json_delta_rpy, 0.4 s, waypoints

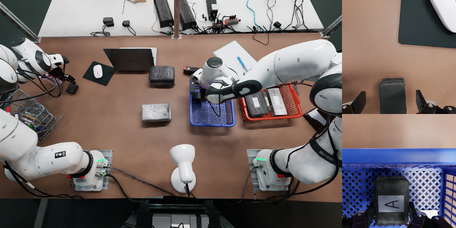R 421 -158 31, 0 0 -100, 100 -5 0, 59. L 526 755 65, -1 -1 -100, -29 -96 1, 82. Camera -11 34 933, 32 2 -95, 0 -100 -2

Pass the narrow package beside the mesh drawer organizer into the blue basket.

{"right": {"position": {"x": -0.1, "y": -0.2, "z": 19.0}, "rotation": {"roll": 0.0, "pitch": 0.5, "yaw": 0.0}, "grip": 0.81}, "left": {"position": {"x": -5.8, "y": 2.1, "z": -40.2}, "rotation": {"roll": 0.5, "pitch": 0.0, "yaw": 1.5}}}
